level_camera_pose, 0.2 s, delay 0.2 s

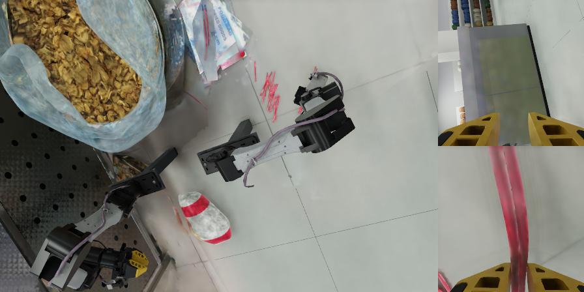R 61 1254 -221, -3 100 -3, 94 2 -35, 10. L -428 759 -710, 94 22 -24, -21 98 7, 21. Camera 1303, -21 92 -33, 97 23 0
R515814195497600497594502465010 L393690072594522476479598507021

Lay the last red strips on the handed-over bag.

R517811196499600498594500465000 L393690072594522476479597507021
